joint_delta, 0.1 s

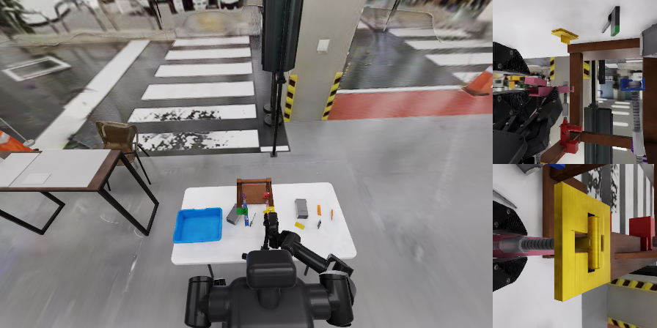R joints -22 -30 54 -105 -58 19 -58, 522 -80 139, 85 0 -53, 0 -100 0, 26. L joints -13 9 -79 -80 130 -59 -34, 422 -64 115, 97 -24 0, 0 0 100, 18. Camera -84 47 1376, 65 1 -76, -2 -100 -3

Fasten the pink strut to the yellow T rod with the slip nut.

R503503504511505494506474 L500500500500500500500501
